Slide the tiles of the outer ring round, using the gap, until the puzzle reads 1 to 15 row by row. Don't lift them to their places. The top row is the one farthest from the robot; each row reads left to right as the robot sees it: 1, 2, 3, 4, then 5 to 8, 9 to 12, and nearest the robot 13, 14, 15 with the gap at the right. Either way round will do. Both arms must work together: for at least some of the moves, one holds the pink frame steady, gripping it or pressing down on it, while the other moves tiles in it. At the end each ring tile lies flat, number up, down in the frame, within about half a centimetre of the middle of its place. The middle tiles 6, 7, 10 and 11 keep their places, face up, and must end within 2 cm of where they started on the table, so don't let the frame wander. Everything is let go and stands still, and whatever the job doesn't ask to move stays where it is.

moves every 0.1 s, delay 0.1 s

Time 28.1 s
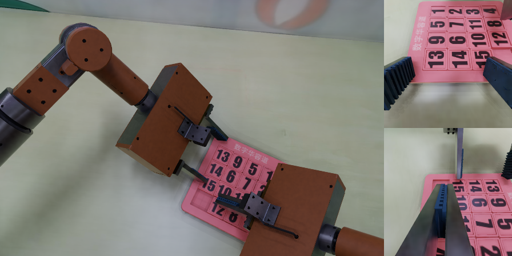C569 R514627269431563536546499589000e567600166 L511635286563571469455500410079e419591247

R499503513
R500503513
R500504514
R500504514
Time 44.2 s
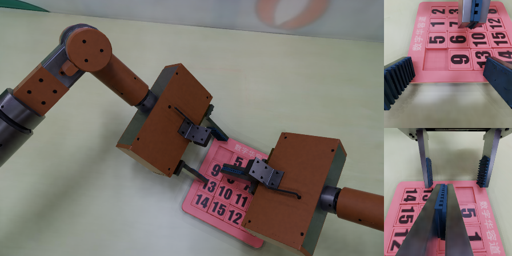C569 R518628279432563536546499589000e567603177 L511635286563571469456500410079e419591247

R514505501
R513505501
R513505500
R513505500
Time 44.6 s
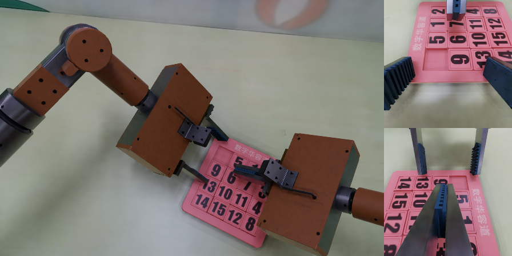C569 R523630279432563537546499589000e570604177 L511635286563571469456500410079e419591247

R514505500
R514504501
R513504501
R513505501
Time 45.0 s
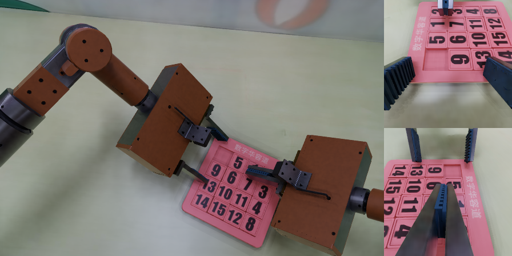C569 R529632280432563536546499589000e574605177 L511635286563571469456500410079e419591247

R514505500
R514505500
R511504500
R507505499
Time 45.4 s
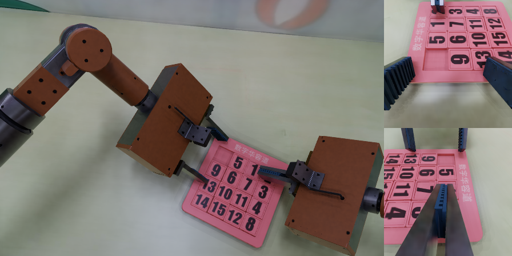C569 R534633280432563537546499589000e577606177 L511635286563571469456500410079e419591247

R504506498
R497504501
R490501505
R488500507
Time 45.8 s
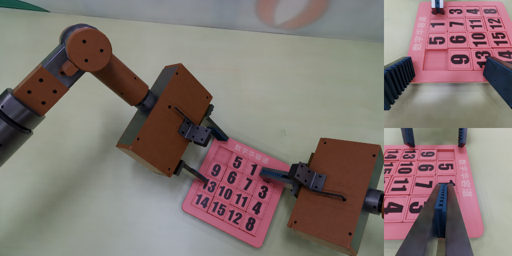C569 R533634280431563536546499589000e577606177 L511635286563571469456500410079e419591247

R488500507
R488500506
R488501505
R492500504
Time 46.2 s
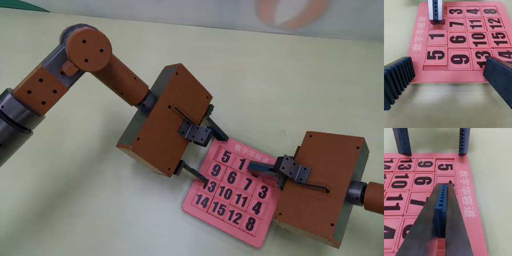C569 R528635283431563537546499589000e574605180 L511635286563571469456500410079e419591247

R495496504
R496493504
R496492504
R497493504
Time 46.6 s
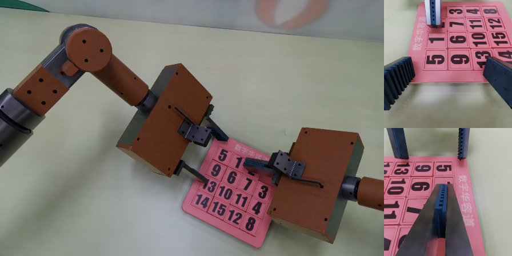C569 R527634284432564536546499589000e573605181 L511635286563571469456500410079e419591247

R498496503
R499497499
R499496496
R499496495
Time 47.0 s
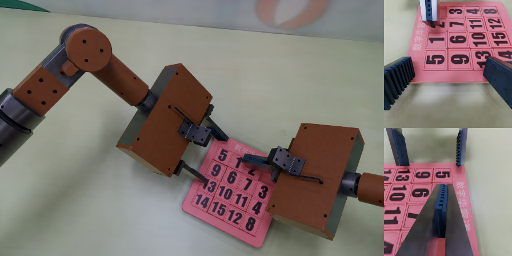C569 R526632284432564536546499589000e573605182 L511635286563571469456500410079e419591247

R499496495
R500497496
R500497497
R499497497
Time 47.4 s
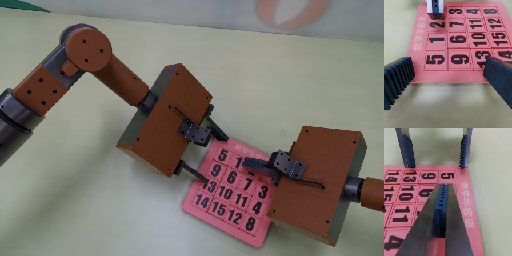C569 R526630283432564536546499589000e572605181 L511635286563571469456500410079e419591247

R499498498
R500498498
R500498498
R499498498
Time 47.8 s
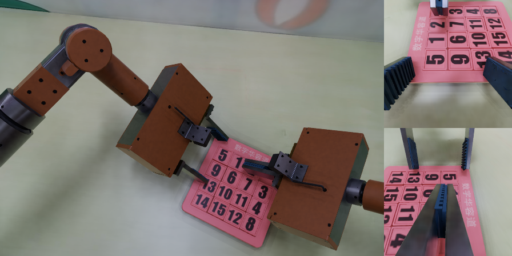C569 R526629282432564536546499589000e572605180 L511635286563571469456500410079e419591247

R499498498
R500499498
R500499498
R500499498
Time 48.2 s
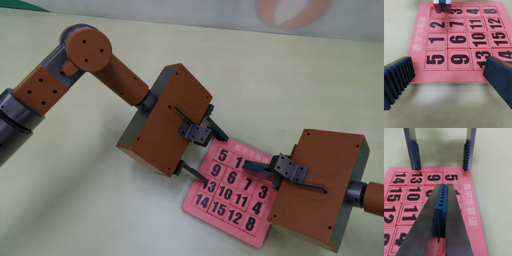C569 R526629281432564536546499589000e572604179 L511635286563571469456500410079e419591247

R500498498
R500498498
R499499498
R499499498
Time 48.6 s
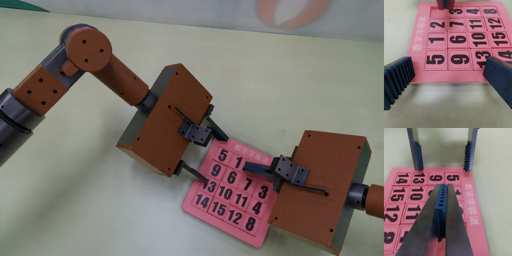C569 R526628280432564536546499589000e571604179 L511635286563571469456500410079e419591247

R500498499
R500499499
hold
hold
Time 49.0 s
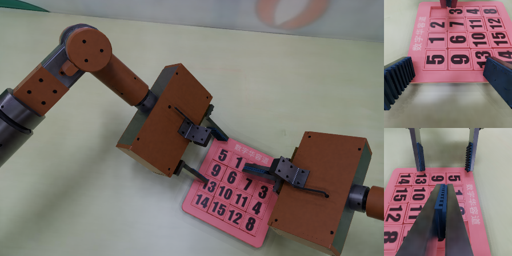C569 R526628279432564536546499589000e571604177 L511635286563571469456500410079e419591247

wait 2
R500502494
R500503489
R500505487
R499505486
R499505486
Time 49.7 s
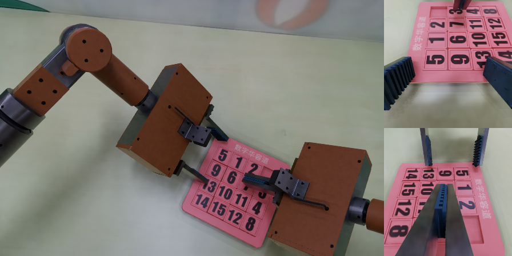C569 R525630274432564536546499589000e571603172 L511635286563571469456500410079e419591247

R500505486
R500505486
R500505487
R500504487
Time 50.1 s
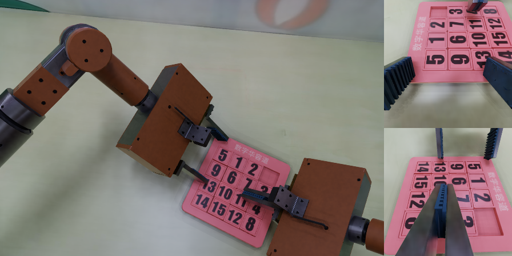C569 R525631268432564536546500589000e571602166 L511635286563571469456500410079e419591247

R500504487
R500505486
R499505486
R499505486
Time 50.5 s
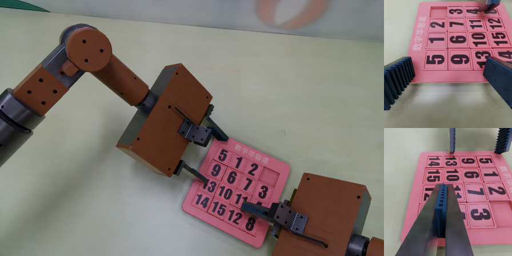C569 R524633263432564536546500589000e572600159 L511635286563571469456500410079e419591247

R500505486
R500504490
R502505494
R504506496
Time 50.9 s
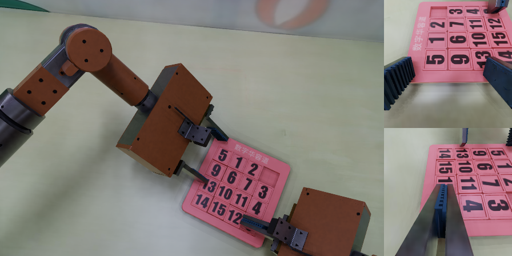C569 R525634259432564536546499589000e572599155 L511635286563571469456500410079e419591247

R505504503
R506501510
R508501512
R508501512
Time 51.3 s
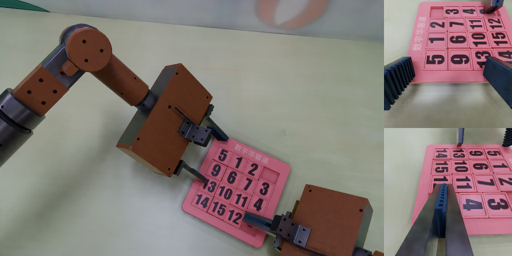C569 R526634262431563536546499589000e574600158 L511635286563571469456500410079e419591247

R507500513
R507500513
R505500509
R499494507
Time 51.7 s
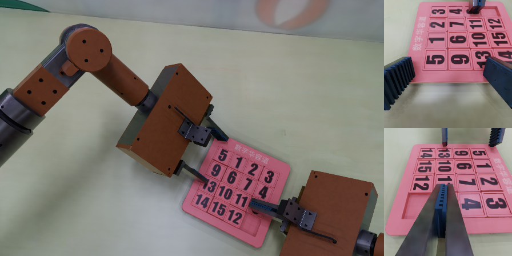C569 R529634266431563536546499589000e575602163 L511635286563571469456500410079e419591247

R495488507
R490481507
R487477506
R486488504
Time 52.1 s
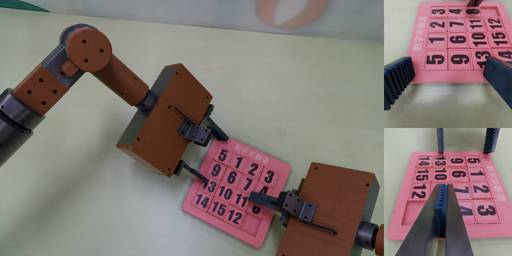C569 R526629269432564536546499589000e573602166 L511635286563571469456500410079e419591247

R486500501
R486504499
R487504500
R487504500
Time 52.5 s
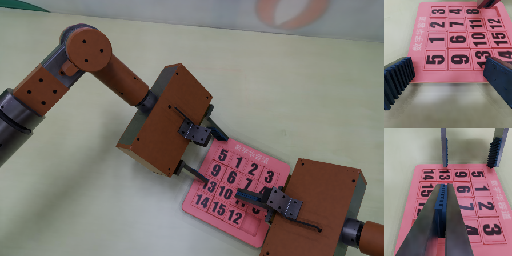C569 R521629269432564536546499589000e569601166 L511635286563571469456500410079e419591247

R487504499
R486505499
R487504499
R487504499
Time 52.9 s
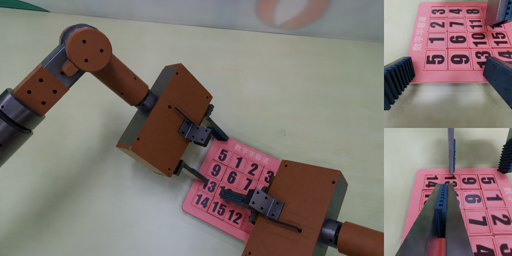C569 R515631269432564536546499589000e566600165 L511635286563571469456500410079e419591247

R487504500
R487504500
R487504500
R487504499
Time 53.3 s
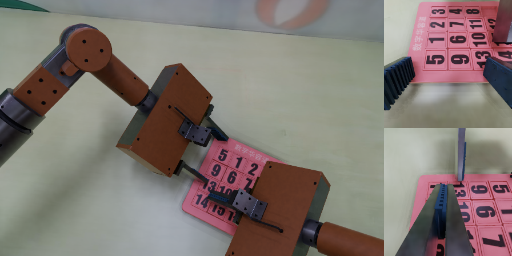C569 R509633269432564536546499589000e563599165 L511635286563571469456500410079e419591247

R486504499
R489503500
R497505498
R503507496
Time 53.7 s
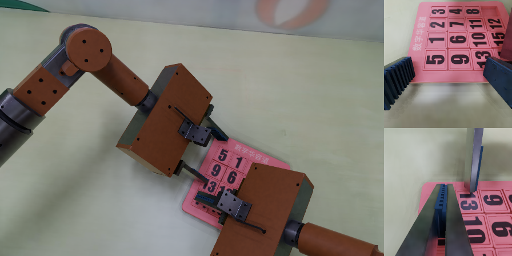C569 R505634269432564536546499589000e562598164 L511635286563571469456500410079e419591247

R508505494
R511502493
R512501493
R513501493
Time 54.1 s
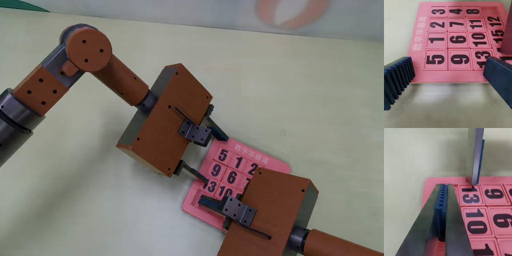C569 R508634266431563537547499588000e564598162 L511635286563571469456500410079e419591247

R513501493
R513501494
R510501495
R501494501
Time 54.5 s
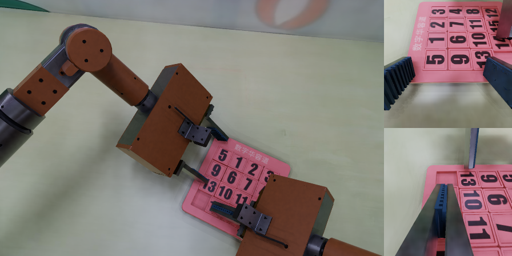C569 R513634264431563537547499588000e566598160 L511635286563571469456500410079e419591247

R494487506
R502480511
R513477514
R510489516
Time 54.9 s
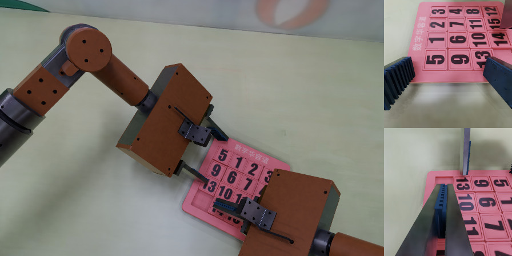C569 R514628267431564536546500589000e565599164 L511635286563571469456500410079e419591247

R501500516
R499504514
R499504513
R500504513
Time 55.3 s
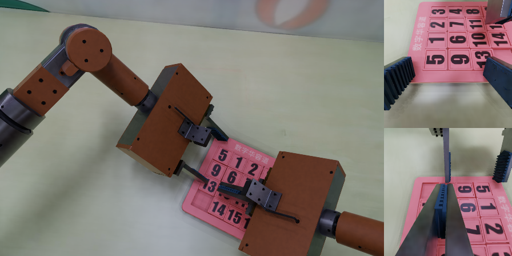C569 R515628273431563536546500589000e565601171 L511635286563571469456500410079e419591247

R500504514
R499503514
R499503513
R499504513
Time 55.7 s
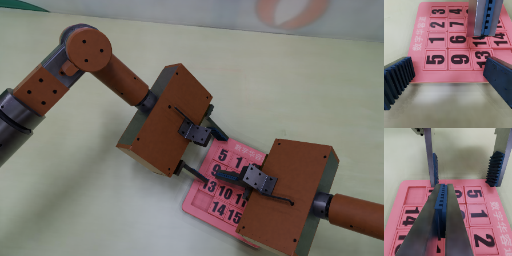C569 R514630278431563536546500589000e565602176 L511635286563571469456500410079e419591247

R500504513
R500504513
R499504513
R499504514
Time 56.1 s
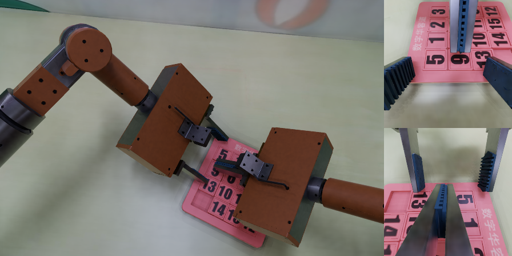C569 R514632284431563536546500589000e566603181 L511635286563571469456500410079e419591247

R499504514
R500504513
R500502509
R502503502
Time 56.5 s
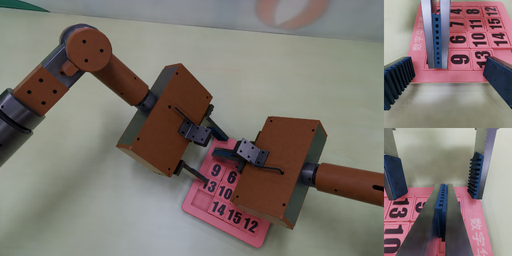C569 R513633289431563536546500589000e566603185 L511635286563571469456500410079e419591247

R503506498
R499505493
R495501489
R494500487
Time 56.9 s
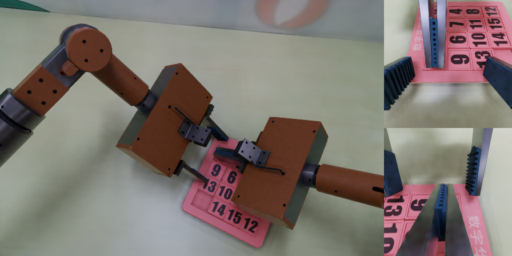C569 R514634288432563537547499588000e566603183 L511635286563571469456500410079e419591247

R494501487
R493501487
R493501487
R496501490
